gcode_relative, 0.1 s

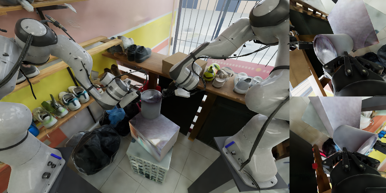R 455 -166 -47, 9 55 -83, -29 81 50, 0. L 414 16 -48, 14 -57 -81, -19 79 -58, 0. Camera -235 0 624, 73 -3 -69, -6 -100 -2

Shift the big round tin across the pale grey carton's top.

T1 G91 G1 X0.1 Y0.0 Z-0.5 A-0.1 B-0.1 C-0.2 S0.4
T2 G91 G1 X0.0 Y0.6 Z0.0 A0.0 B0.2 C-0.1 S0.0
